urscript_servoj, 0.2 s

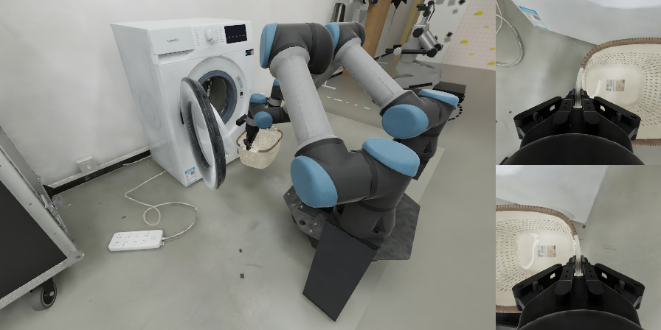R joints -195 -27 79 -149 -85 -31, 771 -288 283, 16 5 -99, 28 -96 0, 10. L joints -214 -30 86 -152 -82 -50, 686 -6 281, 16 5 -99, 29 -96 0, 10. Camera -64 766 948, 56 -57 -60, -71 -70 0
servoj([-3.3964, -0.4780, 1.3744, -2.6072, -1.4800, -0.5337]) # right
rq_move(224) # right
servoj([-3.7315, -0.5292, 1.5005, -2.6509, -1.4380, -0.8673]) # left
rq_move(224) # left

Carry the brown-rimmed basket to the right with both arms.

servoj([-3.4547, -0.5514, 1.4411, -2.6034, -1.4788, -0.5669]) # right
rq_move(254) # right
servoj([-3.7815, -0.5745, 1.4874, -2.5895, -1.4354, -0.8902]) # left
rq_move(255) # left
